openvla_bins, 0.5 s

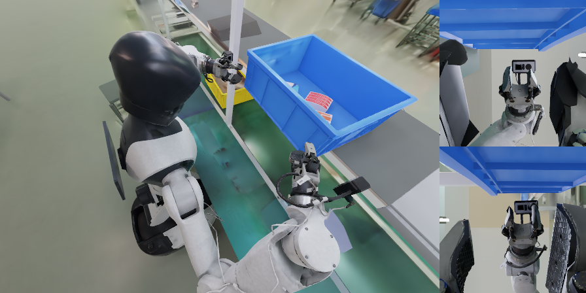R 247 8 450, 28 -82 50, 0 52 85, 42. L 84 -310 662, 91 35 -22, -1 -52 -85, 42. Camera 1054, 0 -52 -85

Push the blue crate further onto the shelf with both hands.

134 123 144 128 128 128 89 138 131 133 128 126 124 90
